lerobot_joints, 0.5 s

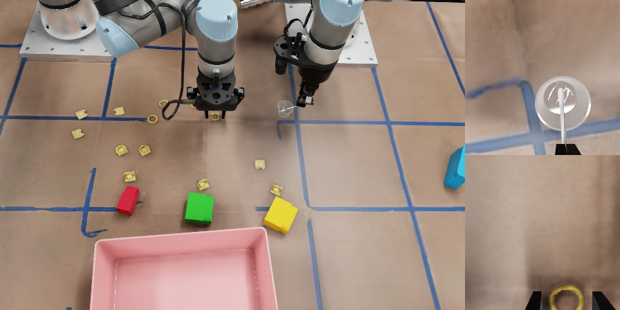R joints 128 -71 122 -141 -90 38, 302 31 17, -1 0 -100, 0 -100 0, 35. L joints -88 -79 -147 -44 89 102, 293 244 55, 0 -3 -100, -98 18 0, 2. Camera 866 16 804, -49 6 -87, 2 100 6
{"right_j1.pos": 128.1, "right_j2.pos": -70.6, "right_j3.pos": 121.7, "right_j4.pos": -141.4, "right_j5.pos": -90.4, "right_j6.pos": 37.8, "right_grip.pos": 40, "left_j1.pos": -88.0, "left_j2.pos": -78.8, "left_j3.pos": -147.4, "left_j4.pos": -43.8, "left_j5.pos": 88.8, "left_j6.pos": 102.4, "left_grip.pos": 2}

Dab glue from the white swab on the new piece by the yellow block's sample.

{"right_j1.pos": 128.0, "right_j2.pos": -70.2, "right_j3.pos": 121.7, "right_j4.pos": -141.8, "right_j5.pos": -90.4, "right_j6.pos": 37.7, "right_grip.pos": 34, "left_j1.pos": -88.2, "left_j2.pos": -79.1, "left_j3.pos": -147.6, "left_j4.pos": -43.4, "left_j5.pos": 88.9, "left_j6.pos": 102.4, "left_grip.pos": 0}
